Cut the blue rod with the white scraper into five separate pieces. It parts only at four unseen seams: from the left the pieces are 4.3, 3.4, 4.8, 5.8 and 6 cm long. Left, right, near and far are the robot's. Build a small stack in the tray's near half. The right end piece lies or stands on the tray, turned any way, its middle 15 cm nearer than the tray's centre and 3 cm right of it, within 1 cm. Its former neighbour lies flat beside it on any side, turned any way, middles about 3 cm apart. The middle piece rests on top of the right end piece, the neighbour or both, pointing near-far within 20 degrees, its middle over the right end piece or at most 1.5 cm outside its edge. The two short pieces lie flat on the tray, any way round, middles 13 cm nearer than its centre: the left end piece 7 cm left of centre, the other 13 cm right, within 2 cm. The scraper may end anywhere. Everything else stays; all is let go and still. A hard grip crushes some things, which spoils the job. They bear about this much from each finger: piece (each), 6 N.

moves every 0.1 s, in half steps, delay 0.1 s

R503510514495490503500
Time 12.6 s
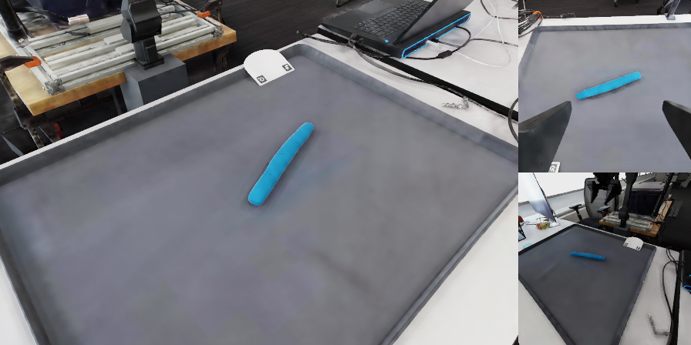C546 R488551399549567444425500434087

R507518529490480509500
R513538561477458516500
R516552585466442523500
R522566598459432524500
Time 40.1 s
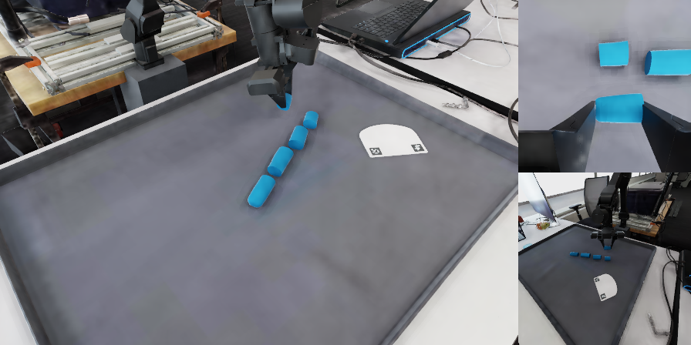C546 R514607401527596491470499405040

R426520456
R450516471
R479508489
R495502497
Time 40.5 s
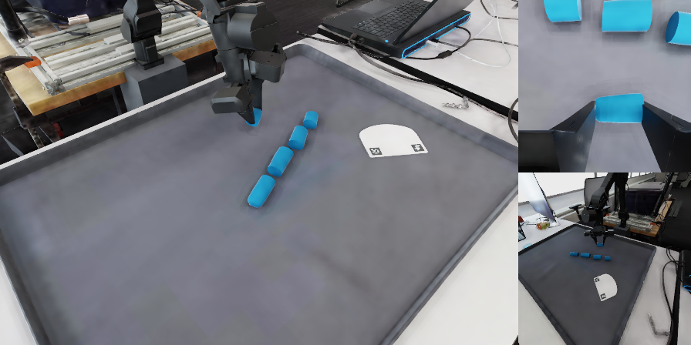C546 R500610393528596491470500405040

hold
hold
hold
hold
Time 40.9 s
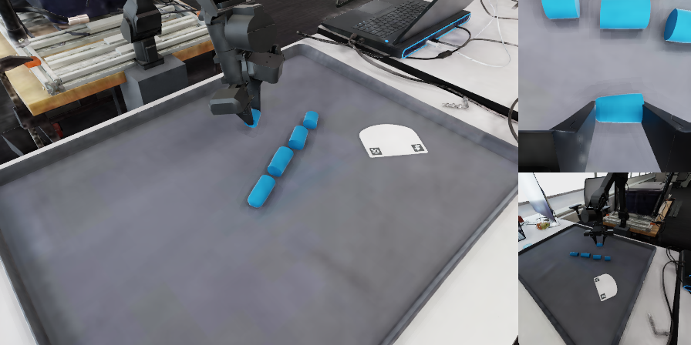C546 R500610393528596491471500404040

R500506500
R500514498
R500524498
R500532498
R500524500500500498517
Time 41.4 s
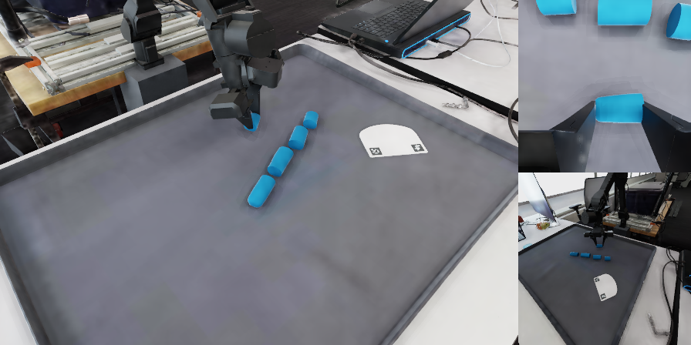C546 R500614392528596491470500405040

R498516500500502498517
R500506500500500500507
hold
hold
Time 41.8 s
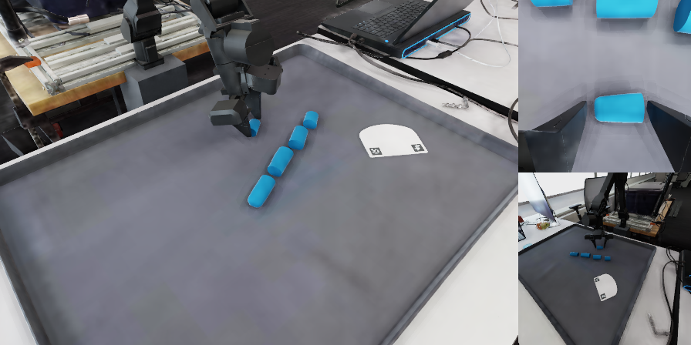C546 R500616393529595491470500405057

hold
hold
R500492498
R500484500
R502466500
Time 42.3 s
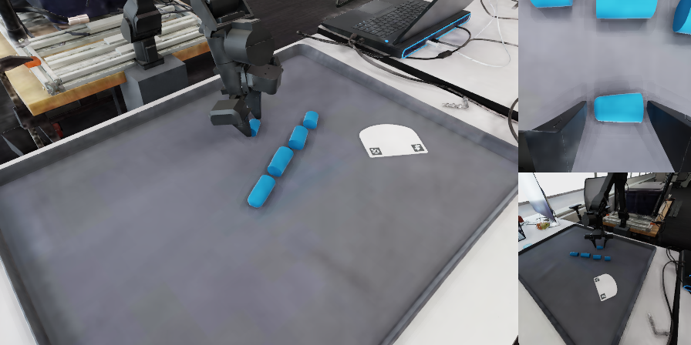C546 R500615392528595491470500405057

R502454501
R524454507
R546458510
R578474516500496498490
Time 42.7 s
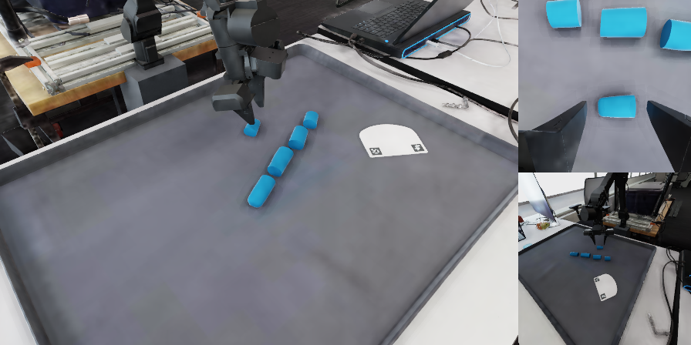C546 R503607393528595491471499404057

R597488520500494498490
R606500522500494500500
R602504521500496500500
R573506513
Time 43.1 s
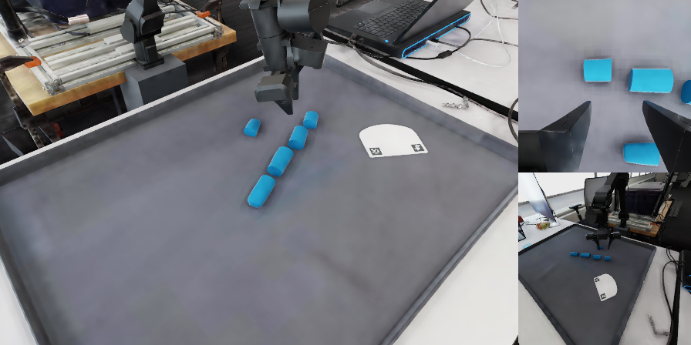C546 R522605397529595491474499403048

R550506511500498498500
R522504505
R507502502
hold
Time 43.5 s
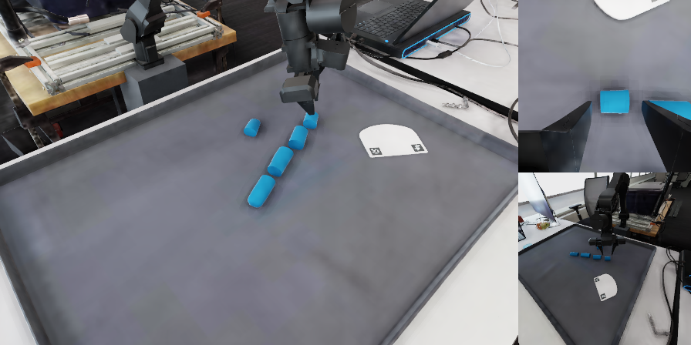C546 R530607398529595491475499403047

hold
hold
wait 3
R500506500
R502512501
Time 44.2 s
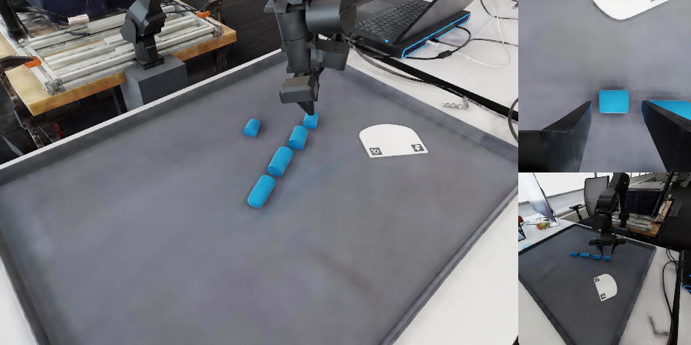C546 R530607398529595491475499403047

R502526501
R502536500
R500536500
R500532500
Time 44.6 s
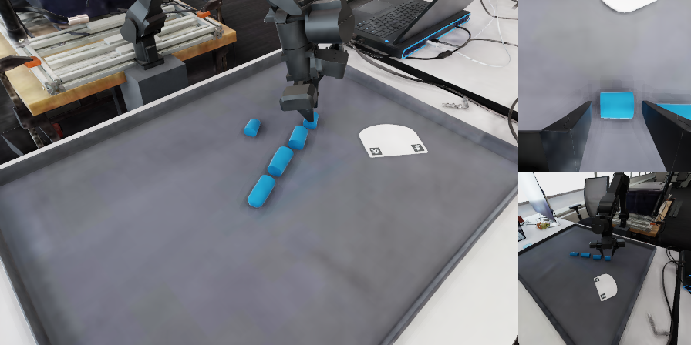C546 R530612398529595491475499403047

R500520500502500501483
R500512500502500501483
R500504498500500500495
hold
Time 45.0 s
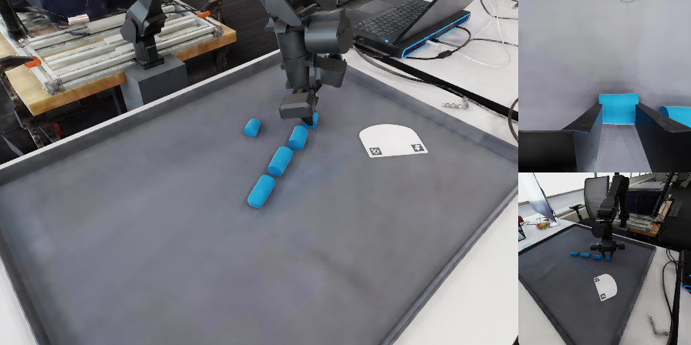C546 R530616398529595492475499403030

hold
hold
hold
R498492500
R498482500
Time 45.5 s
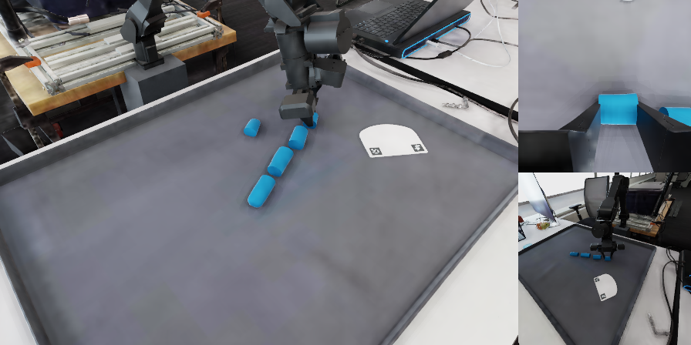C546 R530616398529595492475499403030

R493464498
R488450493
R457458473500500502500
R428472458
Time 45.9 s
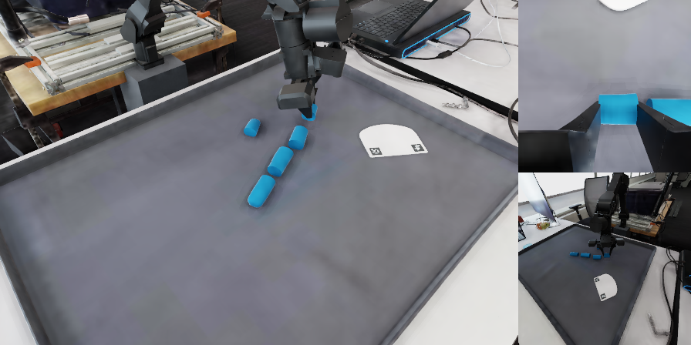C546 R527608396529595492475500403030

R404486445499500504500
R395492441
R390498438499498504500
R390500438
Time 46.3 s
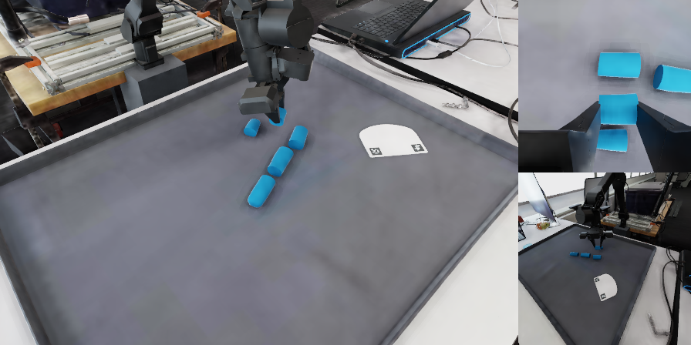C546 R509606386527596492475499403030

R388502438
R388506438
R390508436
R392508436
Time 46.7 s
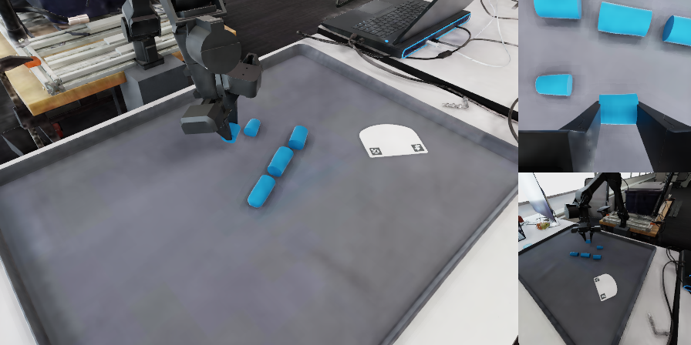C546 R487606373527596493475500403030

R395514441
R400516442498500500500
R424514457
R450510473
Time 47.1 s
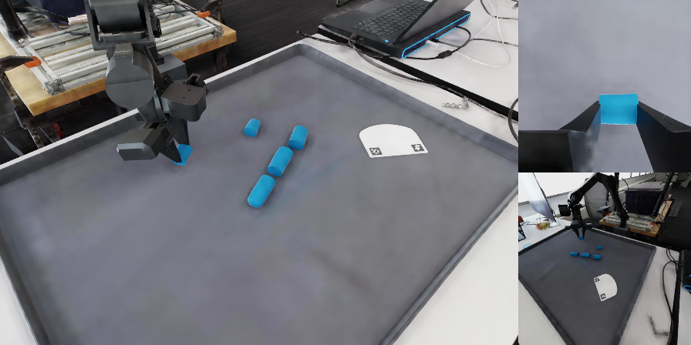C546 R465609361528596493475500403030

R479504489
R495500495
hold
hold
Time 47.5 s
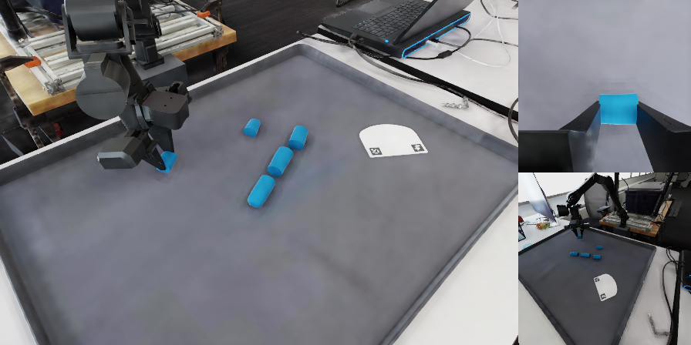C546 R462610360528596493475500403030

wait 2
R502508500
R500514500
R502524500
R502530500500500498500
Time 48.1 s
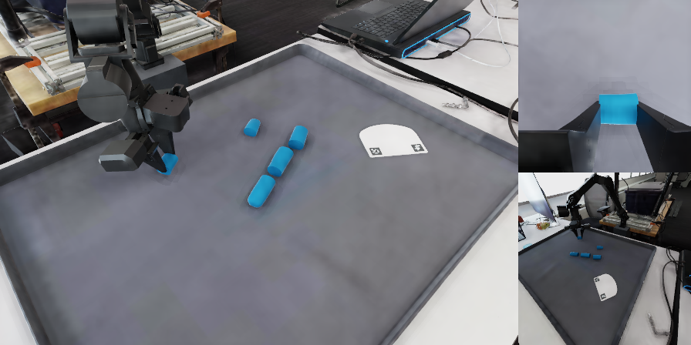C546 R463612360528596493475500403030

R502522500500500498518
R500514500500500500518
R500504498500500500507
hold
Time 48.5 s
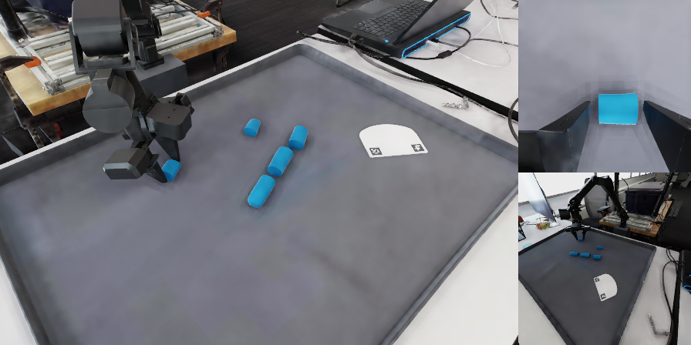C546 R463615360529595493475500403049

hold
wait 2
R502492500
R500484500
R502466500
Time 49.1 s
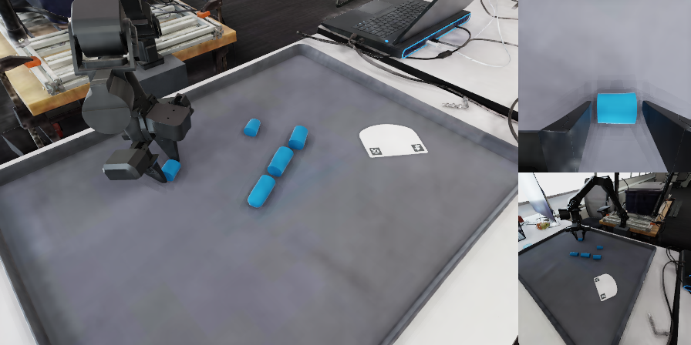C546 R463615359529595493475500403048

R502454500
R523452494498504499500
R542458488497506497500
R577472479496510493526
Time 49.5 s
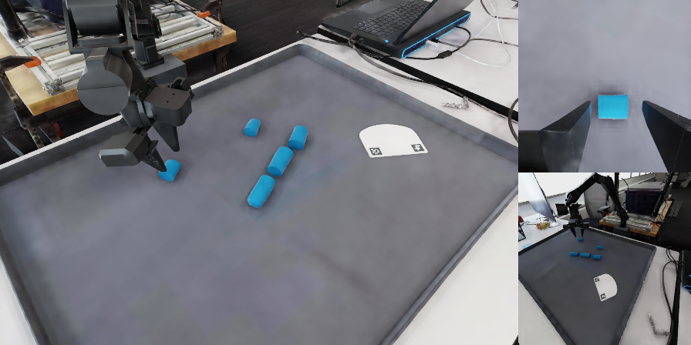C546 R466607358529595492474500403048

R596484471496512491526
R609494467495512489514
R613498466497512488500
R606506468497512488500
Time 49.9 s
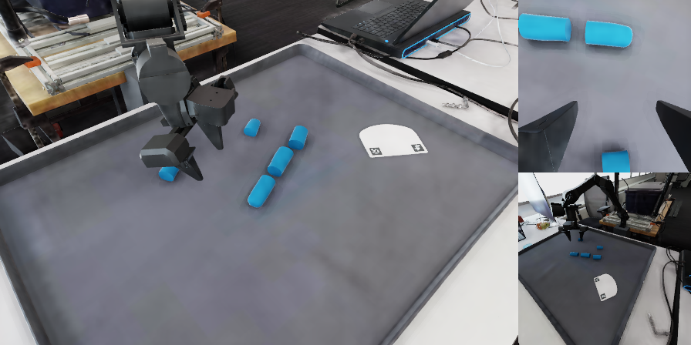C546 R485604352534593486467498406075

R602508471497512488500
R573508480500508490500
R548506486501506494500
R519504491
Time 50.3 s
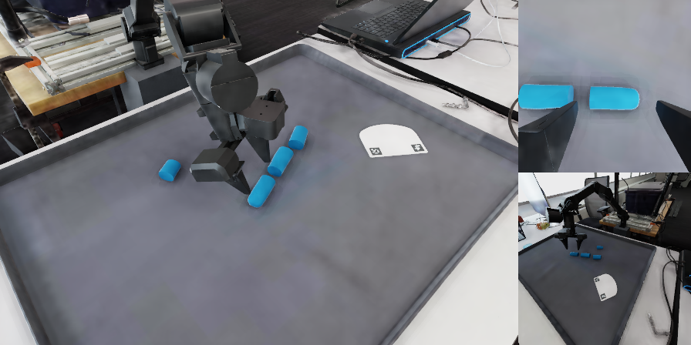C546 R502606348539591483460499408075

R506502499
hold
hold
hold
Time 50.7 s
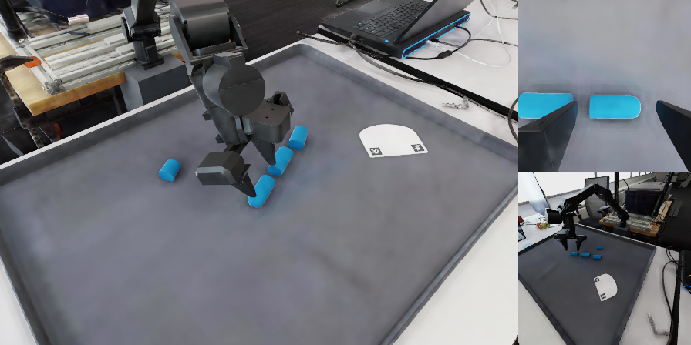C546 R504607347539590482460500408075

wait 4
R500506498
R500514498
R500526498
R499536496
R500536498
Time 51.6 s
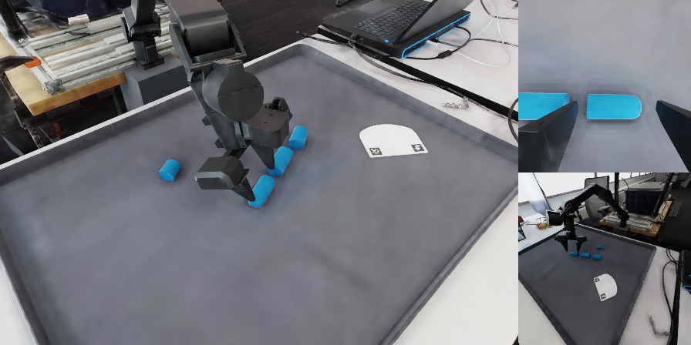C546 R504610347539590482459499409075

R500530500
R502520501500500500482
R500512500500502500482
R500506500500500500495
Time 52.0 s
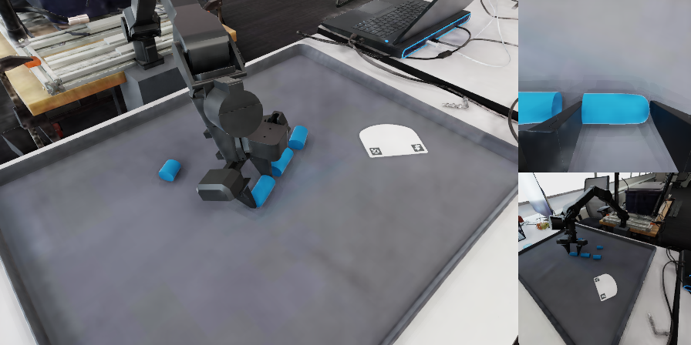C546 R504615347539590482459499409054

hold
hold
hold
R500490500
R500482500
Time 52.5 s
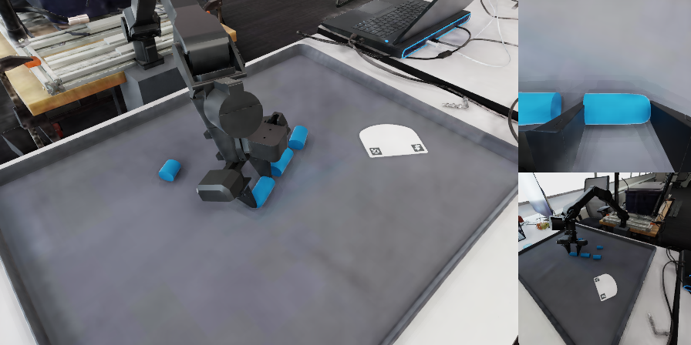C546 R504615347539590482459499409057

R496462507500502500500
R489450515500506500500
R469456540500516500500
R448472566502524500500
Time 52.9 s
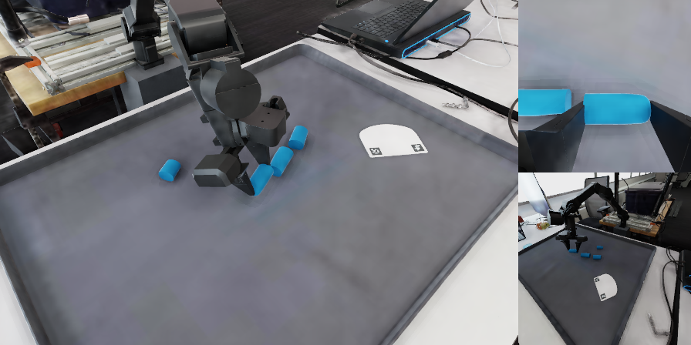C546 R502608349538590481457499410057

R430494587502532500500
R423506597502534500500
R423520599501536498500
R424526594500534498500
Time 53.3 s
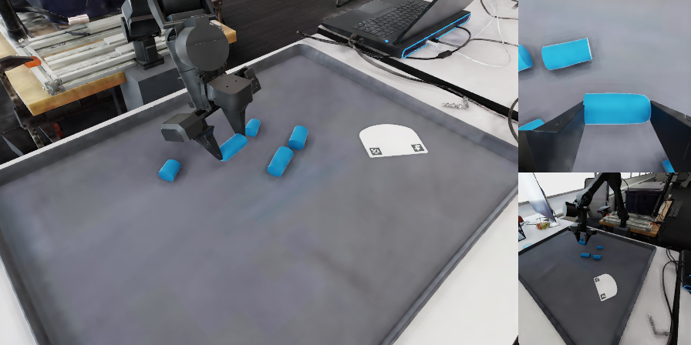C546 R488606366533591474438500421057

R445524571500526498500
R462518546500518498500
R482508521500508498500
R496502507
